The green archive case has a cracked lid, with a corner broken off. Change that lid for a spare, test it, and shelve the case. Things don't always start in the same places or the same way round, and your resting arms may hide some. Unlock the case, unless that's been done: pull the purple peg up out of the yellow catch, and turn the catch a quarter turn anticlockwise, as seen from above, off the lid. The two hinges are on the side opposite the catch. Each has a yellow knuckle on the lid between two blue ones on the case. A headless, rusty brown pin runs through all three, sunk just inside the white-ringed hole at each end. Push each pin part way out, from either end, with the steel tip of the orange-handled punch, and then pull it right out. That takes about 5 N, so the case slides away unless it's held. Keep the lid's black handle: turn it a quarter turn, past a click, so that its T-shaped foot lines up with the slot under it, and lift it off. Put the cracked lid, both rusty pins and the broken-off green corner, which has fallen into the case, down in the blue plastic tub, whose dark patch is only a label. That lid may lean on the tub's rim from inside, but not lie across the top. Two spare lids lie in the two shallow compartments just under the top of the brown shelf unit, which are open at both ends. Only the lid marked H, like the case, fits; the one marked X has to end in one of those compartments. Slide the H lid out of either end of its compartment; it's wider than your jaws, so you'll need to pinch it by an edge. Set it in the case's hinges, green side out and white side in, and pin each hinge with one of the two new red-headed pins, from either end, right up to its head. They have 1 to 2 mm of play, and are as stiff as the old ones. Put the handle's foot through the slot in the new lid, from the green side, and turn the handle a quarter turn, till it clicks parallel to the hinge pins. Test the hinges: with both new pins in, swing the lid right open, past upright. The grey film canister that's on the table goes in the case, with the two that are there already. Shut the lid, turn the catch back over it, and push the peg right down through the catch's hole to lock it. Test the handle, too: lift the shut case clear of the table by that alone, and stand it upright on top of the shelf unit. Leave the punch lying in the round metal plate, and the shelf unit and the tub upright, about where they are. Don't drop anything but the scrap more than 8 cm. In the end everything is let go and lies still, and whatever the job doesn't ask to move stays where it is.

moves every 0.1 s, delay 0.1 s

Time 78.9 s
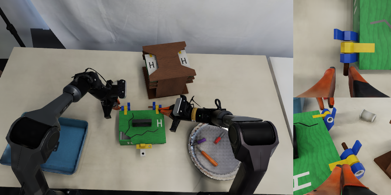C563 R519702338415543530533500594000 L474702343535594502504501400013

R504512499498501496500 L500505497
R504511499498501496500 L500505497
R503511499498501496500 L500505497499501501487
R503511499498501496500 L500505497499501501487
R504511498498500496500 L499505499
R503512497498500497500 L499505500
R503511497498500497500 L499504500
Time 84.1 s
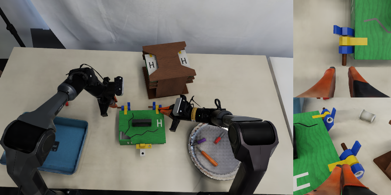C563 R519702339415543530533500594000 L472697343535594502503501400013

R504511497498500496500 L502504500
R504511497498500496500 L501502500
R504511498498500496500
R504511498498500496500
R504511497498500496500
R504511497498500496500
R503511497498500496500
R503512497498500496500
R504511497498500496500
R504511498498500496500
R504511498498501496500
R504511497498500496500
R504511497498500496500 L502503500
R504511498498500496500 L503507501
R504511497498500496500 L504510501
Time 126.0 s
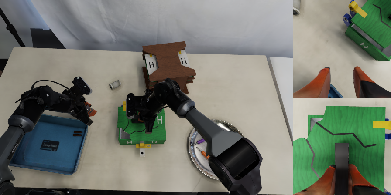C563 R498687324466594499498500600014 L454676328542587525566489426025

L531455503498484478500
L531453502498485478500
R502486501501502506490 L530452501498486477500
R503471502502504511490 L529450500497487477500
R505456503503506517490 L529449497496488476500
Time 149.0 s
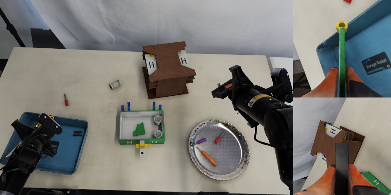C563 R562625322497570571543565438014 L407681308468576557563562453006

L496505500498501503535
L497505499498501503525
L497505499498501502506
L497505499
L498505499
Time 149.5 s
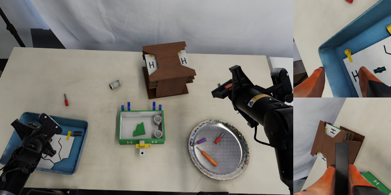C563 R562625322497570571543565438014 L407681308467575557562563453039

L500503499
L504510499
L508516500
L512523500
L514525501
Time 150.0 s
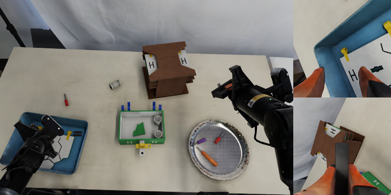C563 R562625322497570571543565438014 L408686308467576556561563451039

L513526502
L512526502
L512526502
L512526502
L511520499
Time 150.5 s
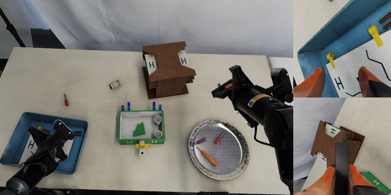C563 R562625322497570571543565438014 L412696308466576556560563451039

L511513497
L510498492
L509486488
L504475488500497501500
L501470491500496500500
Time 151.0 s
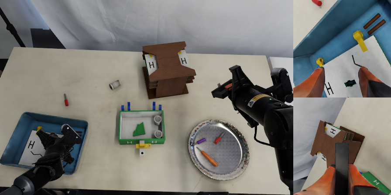C563 R562625322497570571543565438014 L417699306468576557560563450039

L500471494
L500477496
L500481496
L500483497
L500485498
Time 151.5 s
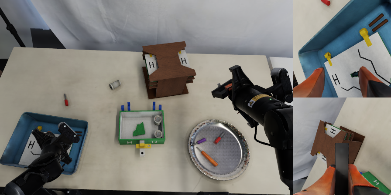C563 R562625322497570571543565438014 L418690304466576556560563451039

L501486498
L501487498
L500486498
L500486498
L500489498
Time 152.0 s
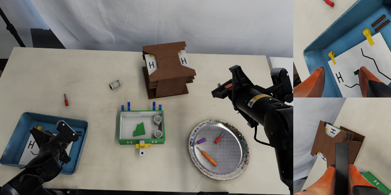C563 R562625322497570571543565438014 L418686304466576556560563451039

L500493498
L500495498
L500495498
L500495498
L500495498
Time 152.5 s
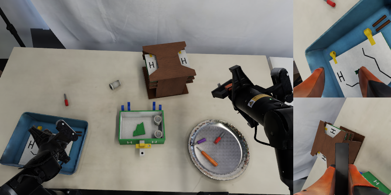C563 R562625322497570571543565438014 L418685304466576556560563451039

L500497498
L500498499
hold
hold
hold
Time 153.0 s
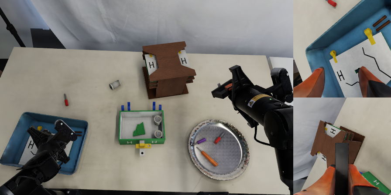C563 R562625322497570571543565438014 L418684304466576556561562452039

hold
L514498506498496495500
L527496512497492489500
L525497511497493490500
L529501512496491490500
L533503513494490489500
L533503513494490489500
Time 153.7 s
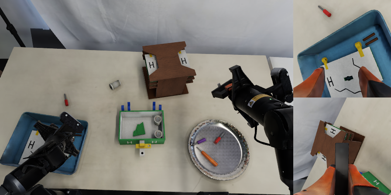C563 R562625322497570571543565438014 L429681308472582550573552456039

L536504512494489488533
L538506512494489489533
L538507512494488489520
L539509511493488489500
L540510511493488490500
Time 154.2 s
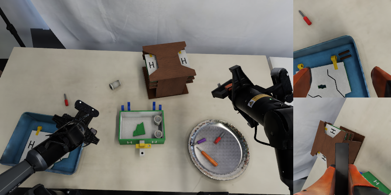C563 R562625322497570571543565438014 L443682313479589541585537463072

L542511510492488490500
L543513509492488490500
L543514508492488490500
L543515507492488491500
L530512505494492494500
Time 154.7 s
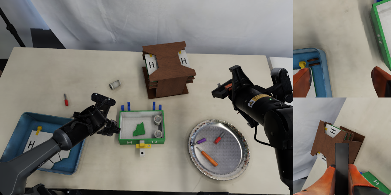C563 R562625322497570571543565438014 L461685317487595529594521473072

L529513504493492494500
L533515504492491494500
L540518504491489492500
L531515502493491494500
L530516501493491495500
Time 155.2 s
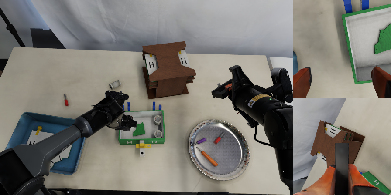C563 R562625322497570571543565438014 L475690319494598519598510483072

L531517501493491495500
L533518500493491495500
L530517499493492495500
L525515499494493496500
L520513499494494497500
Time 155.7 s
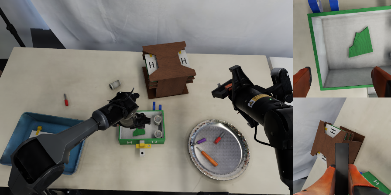C563 R562625322497570571543565438014 L488695319499599511600501493072

L516512499495495498500
L513511499496496499500
L510510498497497499500
L509509498497497499500
L508509499497497499500
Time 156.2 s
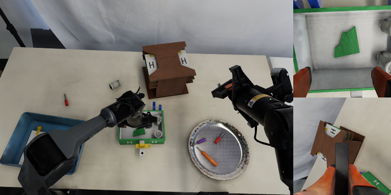C563 R562625322497570571543565438014 L494697319502600506600498498072

L509509499497497499500
L508508499497497500500
L505507499498498500500
L502506499
L500506499
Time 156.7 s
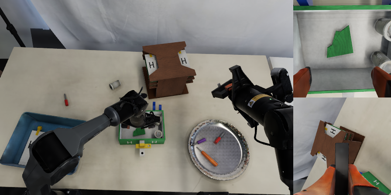C563 R562625322497570571543565438014 L497698319504600504600496500072

L500506499
L500506499
L500505499
L500503499
L500502499
hold
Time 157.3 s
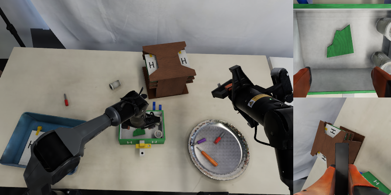C563 R562625322497570571543565438014 L497700319503600503600497501072

hold
L499509501499500501500
L499517502498500502500
L499525504
L500528505499500501500
L500526505
L500523504500500500500
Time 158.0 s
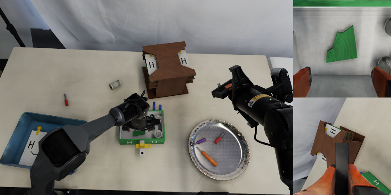C563 R562625322497570571543565438014 L497708319500600500600500501072

L500520504
L500519503
L500517503
L500515503
L500513503501500499495
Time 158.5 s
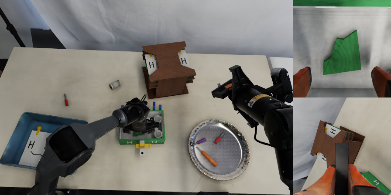C563 R562625322497570571543565438014 L497716319500600500600500502072

L500511503501500499495
L500510503
L500509502
L500506502
L500503502
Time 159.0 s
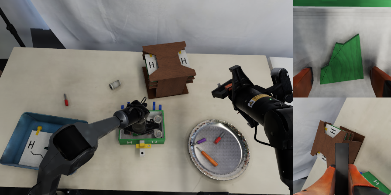C563 R562625322497570571543565438014 L497720319500600500600500502068

L500501502
L500500502
L500500502
hold
L500500501500501500495
L500500501500501500495
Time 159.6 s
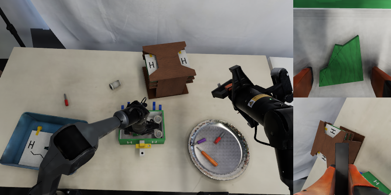C563 R562625322497570571543565438014 L497721319500600500600500502066

hold
hold
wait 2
L499500501500500500493
L499500501500500500493
hold
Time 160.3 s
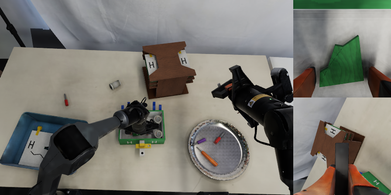C563 R562625322497570571543565438014 L497721320500600500600500501059

hold
hold
hold
L500500500500500500460
L500500500500500500460
L500500500500500500460
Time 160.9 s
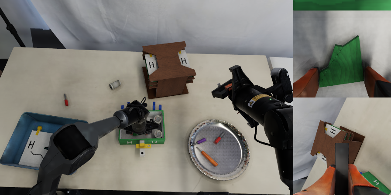C563 R562625322497570571543565438014 L497721320500600500600500501052

L500500500500500500460
L500500500500500500460
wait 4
L500494500
L500487500
L500480500
L501474500
L501467500
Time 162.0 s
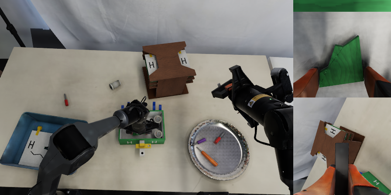C563 R562625322497570571543565438014 L497719320500600500600500501052

L501462500502500498490
L500456500503500497490
L500451501504499496490
L499452500504499496490
L499455499504500496490
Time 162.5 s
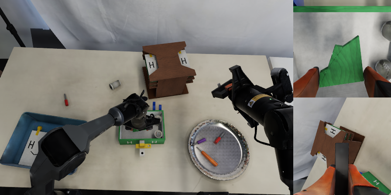C563 R562625322497570571543565438014 L497703320504600503600496501052

L498469498503500498490
L499482499
L499490499
L499492499
L499492499
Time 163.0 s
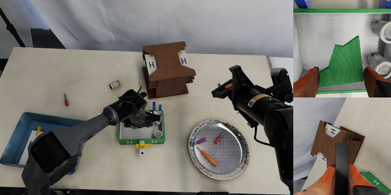C563 R562625322497570571543565438014 L497698320506600505600494501052

L499492499
L500493500
L500495500
L500497500
hold
hold
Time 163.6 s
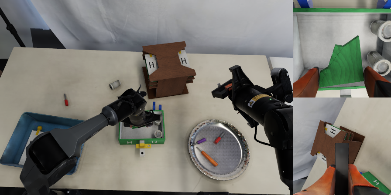C563 R562625322497570571543565438014 L497696320506600505600494501052

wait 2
L486500505
L472500510500500501490
L465501511
L460504510500500502490
L459504509
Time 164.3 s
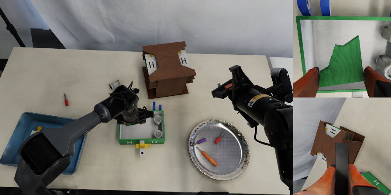C563 R562625322497570571543565438014 L489695322505600505600494503052

L457504510500500502490
L470503508
L470504505
L465504503
L458505503500501501490
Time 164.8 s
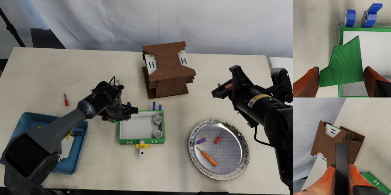C563 R562625322497570571543565438014 L475695326503600504600497504052

L470504503
L470505500
L466505498500501501490
L459506497
L470505498
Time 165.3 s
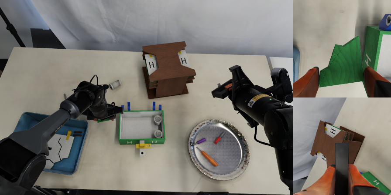C563 R562625322497570571543565438014 L460695326502600504600498505052

L470505496500501501490
L466506493
L460507490499501501490
L470506493
L471506491
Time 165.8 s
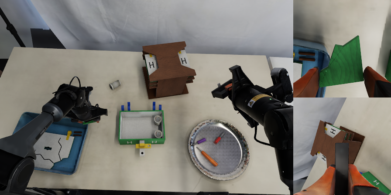C563 R562625322497570571543565438014 L446696324501600503600499506052

L468507487500500500490
L462508483
L473507488
L475507486499501500490
L472508482
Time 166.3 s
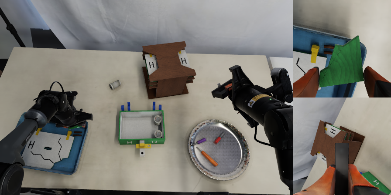C563 R562625322497570571543565438014 L433697319501600502600499507052

L466510477499501500490
L467515475499500500490
L473518477
L481516483
L489519491
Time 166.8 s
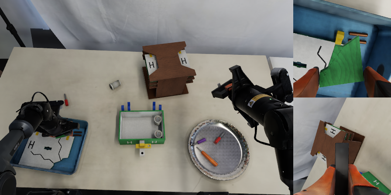C563 R562625322497570571543565438014 L421701311501600500600499508052

L495521496
L498522499
L499521498
L500519498
L500517498
